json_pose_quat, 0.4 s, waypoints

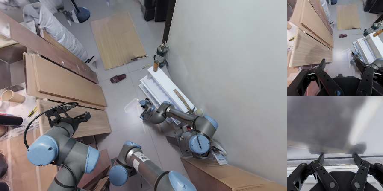R 555 -194 7, 10 -42 -90, 97 23 0, 88. L 376 335 1185, 48 2 -88, 0 -100 -2, 87. Camera 188 39 1847, 26 -9 -96, -33 -94 0
{"right": {"position": [0.555, -0.194, 0.007], "rotation": [0.173, 0.605, 0.765, -0.138], "gripper": 0.088}, "left": {"position": [0.376, 0.335, 1.185], "rotation": [0.011, -0.969, 0.004, -0.246], "gripper": 0.087}}

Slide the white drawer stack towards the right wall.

{"right": {"position": [0.555, -0.204, 0.007], "rotation": [0.173, 0.611, 0.759, -0.144], "gripper": 0.087}}
